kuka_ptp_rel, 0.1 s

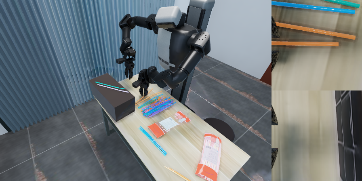R joints -67 -81 95 -133 -132 28 -60, 269 -266 127, 12 0 -99, 1 -100 0, 39. L joints -63 9 -114 -104 151 -32 71, 227 -79 19, 1 0 -100, 24 -97 0, 21. Camera 892 769 997, -43 -63 -65, -83 56 0

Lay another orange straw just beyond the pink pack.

R: GRIP(40.4)
L: PTP_REL {A1 0.24, A2 0.01, A3 0.07, A4 0.22, A5 -0.26, A6 0.09, A7 0.00}
L: GRIP(21.4)
